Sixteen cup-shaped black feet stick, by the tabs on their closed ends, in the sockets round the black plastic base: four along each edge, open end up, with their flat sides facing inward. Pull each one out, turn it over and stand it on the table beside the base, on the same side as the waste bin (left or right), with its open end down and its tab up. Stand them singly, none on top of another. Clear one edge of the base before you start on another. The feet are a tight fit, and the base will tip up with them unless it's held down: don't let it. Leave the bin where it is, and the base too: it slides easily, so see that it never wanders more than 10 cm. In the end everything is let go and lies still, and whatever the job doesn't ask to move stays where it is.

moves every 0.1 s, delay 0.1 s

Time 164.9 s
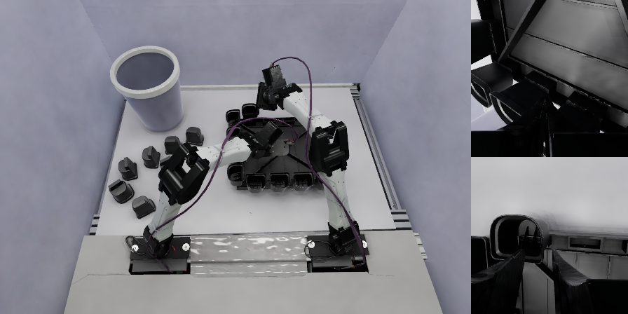C561 R523711430476574562596527504030 L516721387516579560511559420000

L516513531508499495500
L515503524508499495500
L514495520508499494500
L512492518507498494500
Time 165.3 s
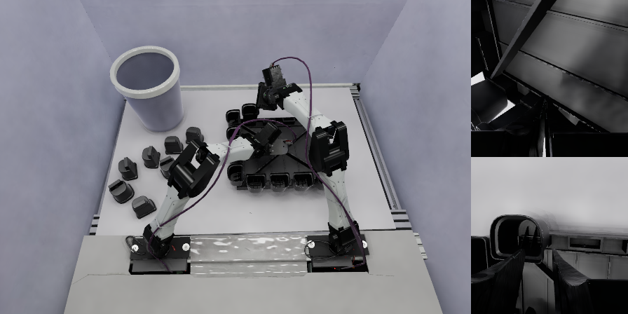C561 R523711430476574562596527504030 L517729393516578561511560420000

L510493517506498495500
L509494516506498496500
L508494516506498496500
L508494516506498496500
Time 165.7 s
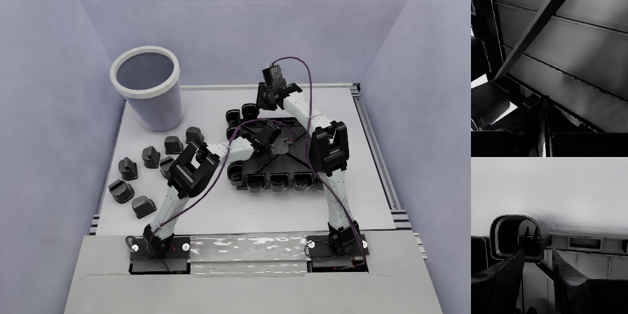C561 R523711430476574562596527504030 L518729394517577561511560421000

L507494514505498497500
L504495510504498498500
L501496506503498499500
L498498502
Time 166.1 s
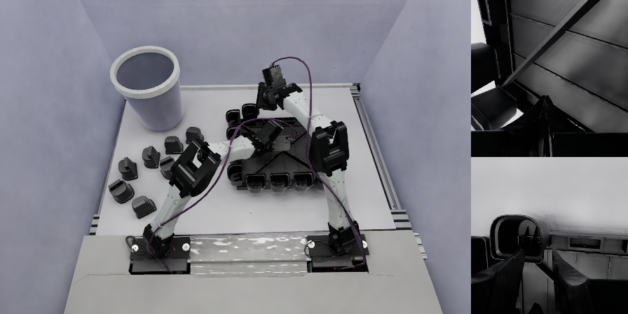C561 R523711430476574562596527504030 L520727397520574564514563423000

L497500500
L498501499
L498502499
L498502498
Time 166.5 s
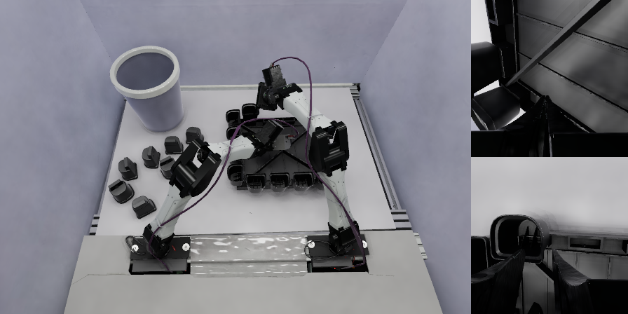C561 R523711430476574562596528504030 L520727398519573566515564425000

L499502498
L499502498
L499502498
L499502498
L499502498
L499502498
L499502498
L499502498
L499502498
L499502498
L499502498
R499504501 L498510499
R498509502 L498519499
R497514504 L499524500
R496519505 L500525501
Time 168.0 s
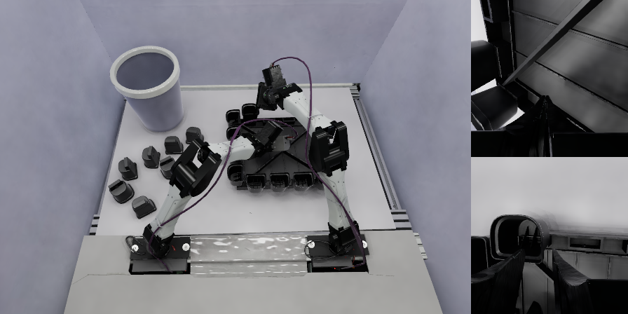C561 R523711430476574562596528504030 L519729397518573565514564424000

R495524506 L501522501500500500500
R494529507 L501516501500500499500
R493535506 L501513500499500499500
R494540505 L500513498498500500500
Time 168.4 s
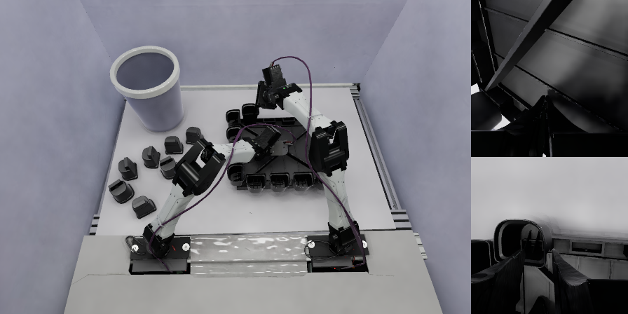C561 R522711432475573564596528505030 L518735396517575564513563423000

R494539504497500499500 L498516496496501501500
R495535503 L497521493495501501500
R496529502 L495526490493501502500
R497526501 L493530488492501503500
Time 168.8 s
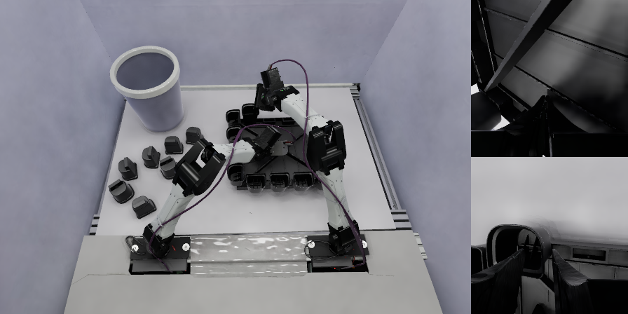C561 R521715433475573564596528505030 L518736397517575564513563423000

R497525500 L490536484490501505500
R497526499497500499500 L487542481488501506500
R497526499497500499500 L471573458476501512500
R498526499497500499500 L454603435464502519500
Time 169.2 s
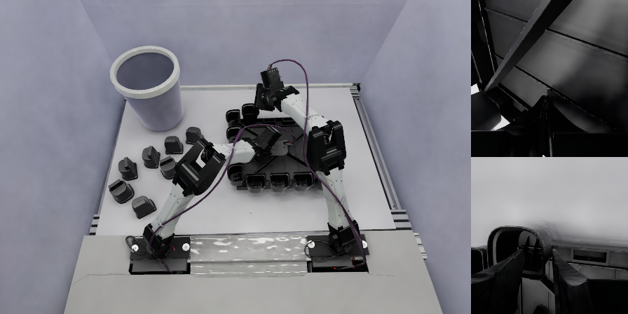C561 R521715433475572564596529505030 L518736397517575564513563423000

R498525498497500499500 L437623412453501524500
R499519497497500499500 L422642391443500529500
R500510498 L424638393444500528500
L425633394445500527500
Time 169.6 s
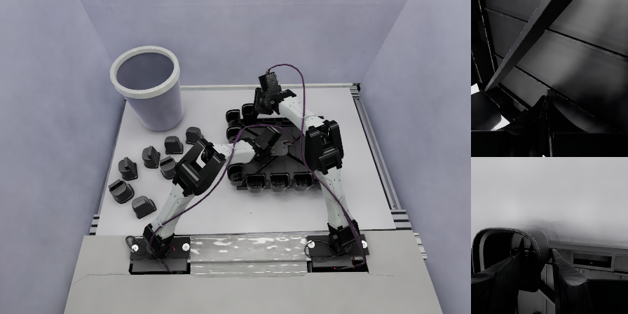C561 R520722433476574562596528505030 L518736397517575565513563424000

R501497501 L425632394445500527500
R501497500 L425632394445500527500
R501497500 L425632394445500527500
R501497500 L425632394445500527500
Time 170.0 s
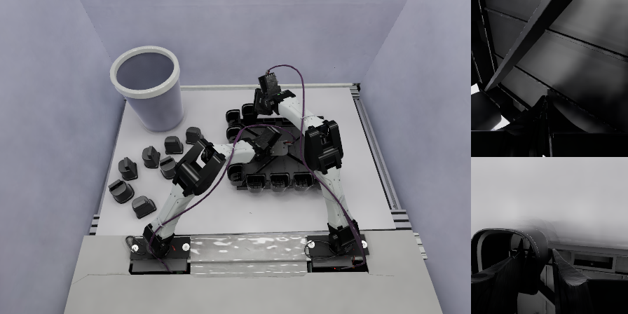C561 R520722433476574562596528505030 L518736397517575565513563424000

R501497500 L425632394445500527500
R501497500 L425632394445500527500
R501497500 L425632394445500527500
R501497500 L425633394445500527500
R501497500 L425632394445500527500
R501497500 L425632394445500527500
R501497500 L425632394445500527500
R501497500 L425632394445500527500
R501498500 L425632394445500527500
R501497500 L425632394445500527500
R501498500 L425632394445500527500
R500498500 L425633394445500527500
R500498500 L425632394445500527500
R500498499 L425632394445500527500
R500498500 L425632394445500527500
R500498500 L425632394445500527500
R500498500 L425632394445500527500
R500498500 L425632394445500527500
R500498500 L425632394445500527500
R500498500500500500481 L425632394445500527500
R500499500500500500481 L425632394445500527500
R500498500500500500483 L425632394445500527500
R500498500500500500495 L425632394445500527500
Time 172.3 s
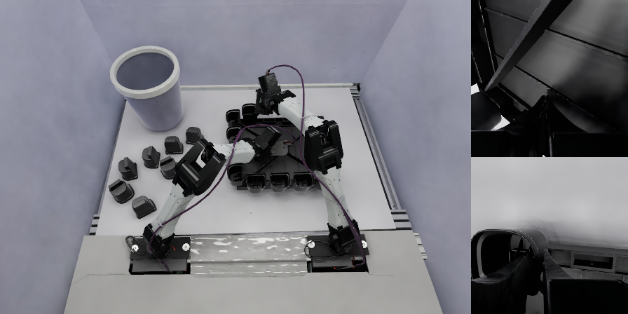C561 R520722433476574562596528504011 L518736397517575565513563424000

R500498500500500500490 L425633394445500527500
R500498499500500500492 L425632394445500527500
R499498499500500500494 L425632394445500527500
R499498500500500501494 L425632394445500527500
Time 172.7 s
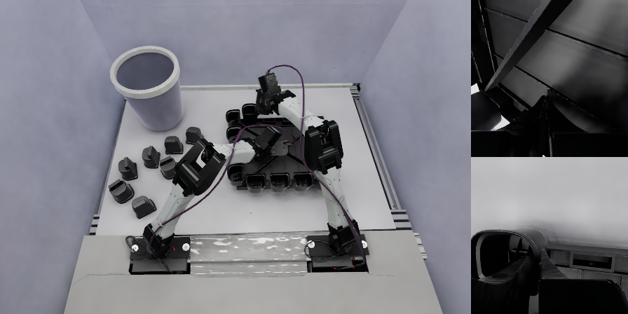C561 R521722433476575562596527504007 L518736397517575565513563424000

R500498500500500501494 L425633394445500527500
R500498500 L425632394445500527500
R499498500 L425633394445500527500
R496486504504500503494 L425632394445500527500
R493473510507500505494 L425632394445500527500
R485433520518500512494 L425632394445500527500
R477394530528499519494 L425632394445500527500
R475372532532499522494 L425632394445500527500
R473350534537498525494 L425632394445500527500
R473341532537498525494 L425632394445500527500
R473332530538498525494 L425632394445500527500
R473336530538498525494 L425632394445500527500
R474345530538498524494 L425632394445500527500
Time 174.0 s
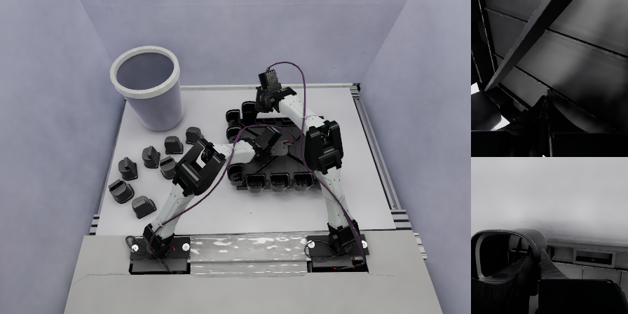C561 R518712434472570565595532506007 L518736397517575565513563424000

R485393519528499516494 L425632394445500527500
R493461511512500508494 L425632394445500527500
R495509510 L425633394445500527500
R496521510 L425632394445500527500
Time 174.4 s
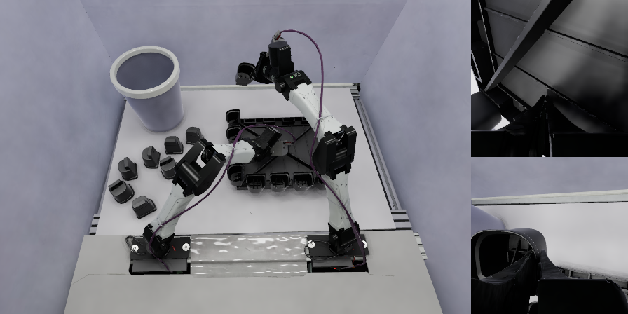C561 R514673439461542582587545518007 L518736397517575565513563424000

R496519509 L425632394445500527500
R497513507 L425633394445500527500
R498502505 L425632394445500527500
R499493502503500501494 L425632394445500527500
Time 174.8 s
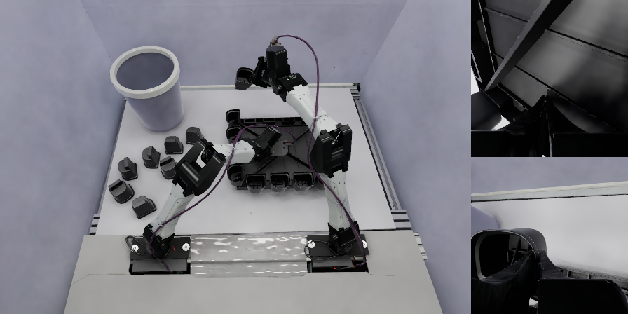C561 R513681441462545581588545516007 L518736397517575565513563424000

R500492501503500501494 L425632394445500527500
R501495500 L425632394445500527500
R501497499 L425632394445500527500
R501499498 L425632394445500527500
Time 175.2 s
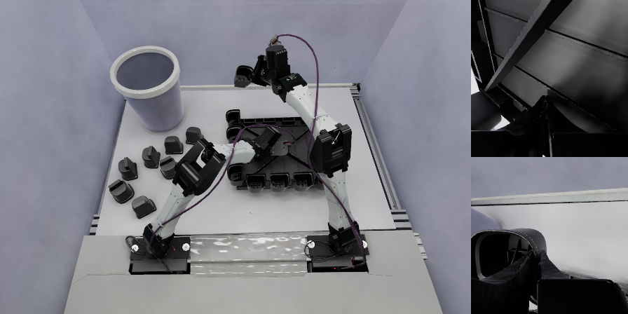C561 R512679442461542582587546518007 L518736397517575565513563424000

R501498497 L425632394445500527500
R501498497 L425632394445500527500
R501497498 L425632394445500527500
R501494498 L425632394445500527500
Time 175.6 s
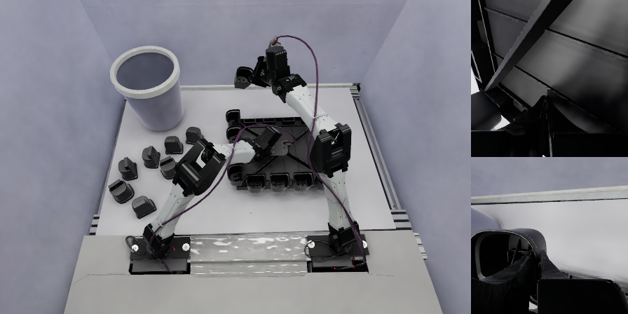C561 R512681442461543582587546517007 L518736397517575565513563424000

R501493499 L425632394445500527500
R501493499 L425632394445500527500
R500493498 L425632394445500527500
R500493498 L425632394445500527500
R500493498 L425632394445500527500
R501494499 L425632394445500527500
R501495499 L425632394445500527500
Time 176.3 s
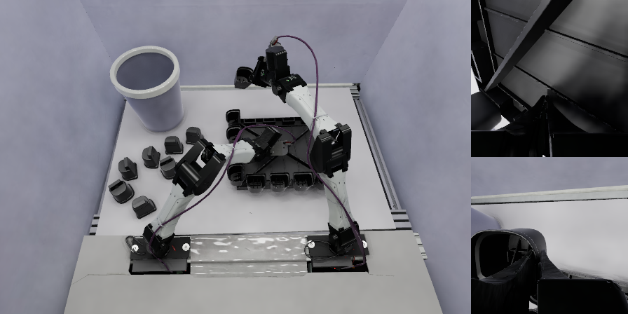C561 R513680442461543582587546517007 L518736397517575565513563424000

R501497499 L425632394445500527500
L425632394445500527500
L425632394445500527500
R500502500 L425633394445500527500
